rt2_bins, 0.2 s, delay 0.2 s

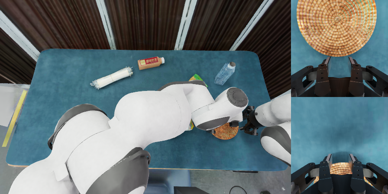R 396 -469 55, 2 4 -100, -100 8 -2, 36. L 397 -295 50, -2 -4 -100, -100 6 1, 36. Camera 207 -3 843, 37 1 -93, 3 -100 -1

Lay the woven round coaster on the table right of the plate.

0 155 134 156 127 128 121 148 125 164 150 127 127 128 147
